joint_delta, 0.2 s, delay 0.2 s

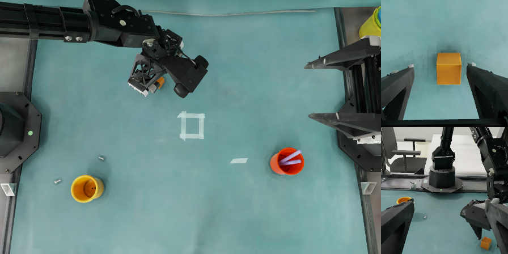R joints 0 -56 69 -1 -13 -1, -2 -183 306, 1 100 2, 100 -1 4, 66. L joints 19 20 13 0 54 54, 139 75 40, 1 -2 -100, -82 58 -2, 51. Camera -132 6 668, 21 -1 -98, -1 -100 1

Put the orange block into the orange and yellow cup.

L495513507502497500499
